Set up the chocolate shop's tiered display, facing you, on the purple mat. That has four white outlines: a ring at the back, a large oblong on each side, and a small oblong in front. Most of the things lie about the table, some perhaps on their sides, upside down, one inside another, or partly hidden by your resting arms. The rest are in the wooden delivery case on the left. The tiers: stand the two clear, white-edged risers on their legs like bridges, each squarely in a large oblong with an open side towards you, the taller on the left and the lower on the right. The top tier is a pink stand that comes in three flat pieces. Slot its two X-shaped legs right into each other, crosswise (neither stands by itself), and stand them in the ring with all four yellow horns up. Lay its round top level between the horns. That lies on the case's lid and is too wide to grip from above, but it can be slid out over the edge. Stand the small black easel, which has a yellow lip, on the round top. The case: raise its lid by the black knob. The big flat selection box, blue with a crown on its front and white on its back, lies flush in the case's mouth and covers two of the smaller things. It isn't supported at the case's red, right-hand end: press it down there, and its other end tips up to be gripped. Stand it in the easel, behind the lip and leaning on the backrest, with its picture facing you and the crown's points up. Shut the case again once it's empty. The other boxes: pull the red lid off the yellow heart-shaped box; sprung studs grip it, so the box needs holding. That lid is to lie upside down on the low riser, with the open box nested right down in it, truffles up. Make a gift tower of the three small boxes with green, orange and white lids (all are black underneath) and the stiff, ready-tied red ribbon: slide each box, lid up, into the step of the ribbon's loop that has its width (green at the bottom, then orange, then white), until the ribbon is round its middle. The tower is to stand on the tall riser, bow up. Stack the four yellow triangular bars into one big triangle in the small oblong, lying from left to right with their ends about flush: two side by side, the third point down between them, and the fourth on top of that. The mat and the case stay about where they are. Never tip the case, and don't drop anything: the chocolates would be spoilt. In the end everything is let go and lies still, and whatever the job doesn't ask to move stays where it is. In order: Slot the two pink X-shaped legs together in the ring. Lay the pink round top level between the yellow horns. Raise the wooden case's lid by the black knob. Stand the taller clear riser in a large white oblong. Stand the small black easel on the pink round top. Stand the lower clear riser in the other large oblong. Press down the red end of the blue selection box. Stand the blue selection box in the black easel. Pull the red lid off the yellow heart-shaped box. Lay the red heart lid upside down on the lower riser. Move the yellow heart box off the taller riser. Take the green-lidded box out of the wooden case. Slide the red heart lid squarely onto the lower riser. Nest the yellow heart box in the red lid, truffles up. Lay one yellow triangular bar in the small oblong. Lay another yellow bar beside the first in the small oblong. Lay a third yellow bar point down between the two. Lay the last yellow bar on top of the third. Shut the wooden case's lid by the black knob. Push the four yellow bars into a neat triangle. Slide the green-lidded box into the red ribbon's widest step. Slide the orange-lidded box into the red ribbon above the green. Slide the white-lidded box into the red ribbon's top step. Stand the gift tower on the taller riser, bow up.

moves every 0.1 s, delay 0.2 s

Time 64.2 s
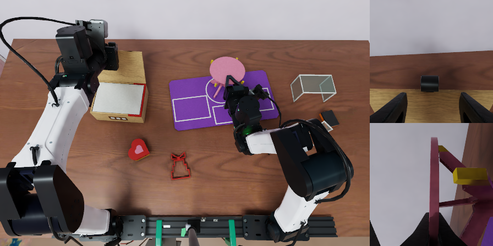C569 R541662356488514598503599487005 L445636364507551586600500492045

L497505490
L497505490
L497502493
L499500496
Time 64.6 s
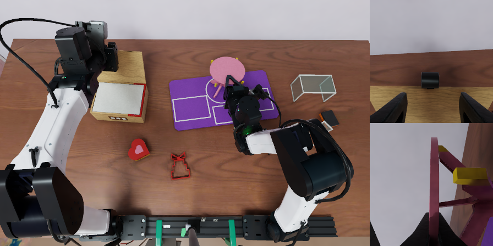C569 R541662356488514598503599487005 L444636362507551586600500492045

L500500497
hold
hold
hold
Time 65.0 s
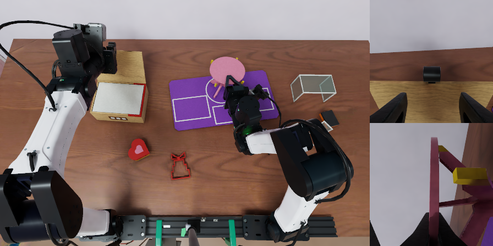C569 R541662356488514598503599487005 L444636361508551585600499491045

hold
R500500500500500500538
R500500500500500500538
R500500500500500500522
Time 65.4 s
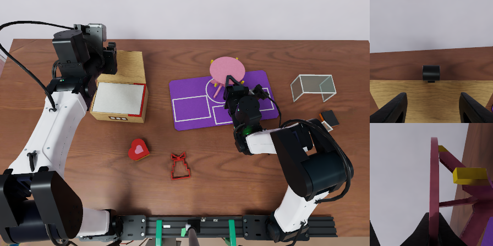C569 R541662356488514598503599487012 L444636361508551585600499491045

hold
hold
hold
R501501495
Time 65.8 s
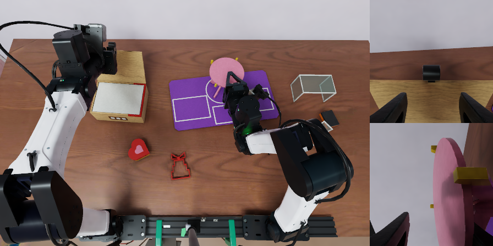C569 R541662356488513598503599487041 L444637361508552585600499491045

R501501491
R502501482
R503502473
R504499462
R505490456
R502488463
R516491477500499494500
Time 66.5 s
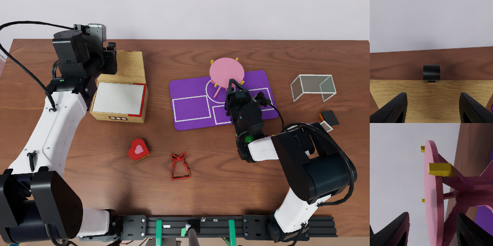C569 R543664348487515598504599485041 L444637361508552585600499491045

R531495488499498487500
R532496492499497486500
R532497492499494483492
R530500490498491481492
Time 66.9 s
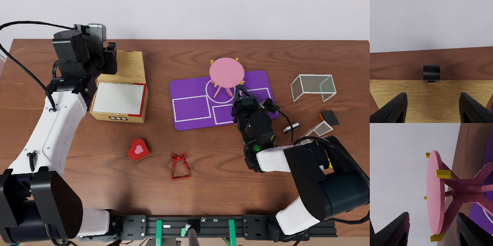C569 R550662343489516598510598485041 L444637361508552585600499491045

R526499490498491483500
R525498490499490482500
R526498490498489480500
R523497491499491482500
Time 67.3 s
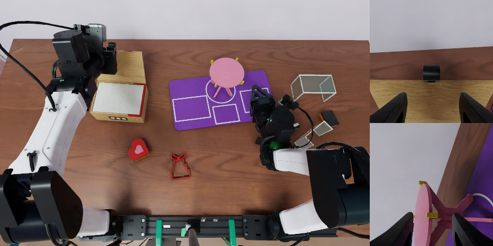C569 R563662343490522597526595482034 L444637361508552585600499491045

R523494493500490481500
R525492495501489480500
R524489498502491482500
R524484500504490481500
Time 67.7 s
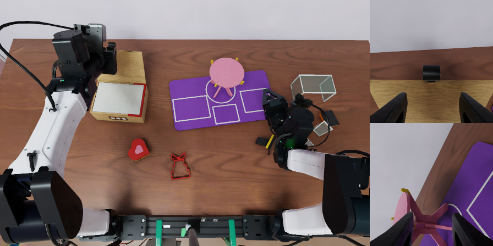C569 R574665341489530595543587477034 L444637361508552585600499491045

R527485500503489480500
R525486500503490482500
R526484500503490480500
R527485500502489479500
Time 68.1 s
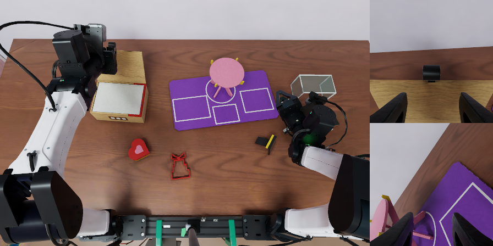C569 R586666340489535593558578477034 L444637361508552585600499491045

R525485501503491481500
R527484502504490479500
R530488501502490479500
R527491500502491481500
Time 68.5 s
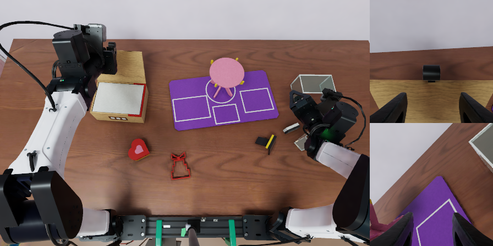C569 R597664340489539591572566480034 L444637361508552585600499491045

R528494501501491480500
R530498500499490480500
R527498501500492482500
R529496501500491480500
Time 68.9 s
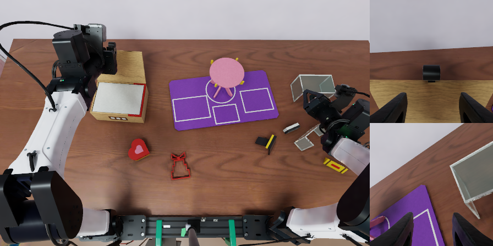C569 R608663340491542590584552484034 L444637361508552585600499491045

R531497501499491480500
R529497501500492482500
R531496501500492480500
R531498501499491480500
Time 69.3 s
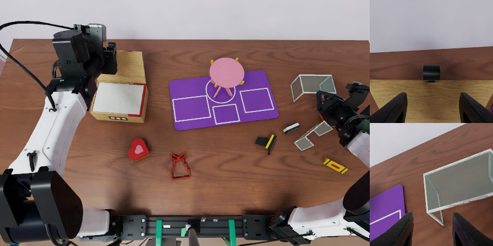C569 R620663339494546588593535487034 L444637361508552585600499491045

R528498501499492482500
R529503501499492482500
R531508501499492481500
R528521501499493483500
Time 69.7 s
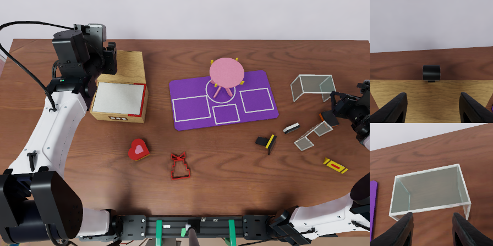C569 R632663339498549587598518492034 L444637361508552585600499491045

R520530500499494487500
R510527501499494492500
R503524501500496495500
R501517502502497497500
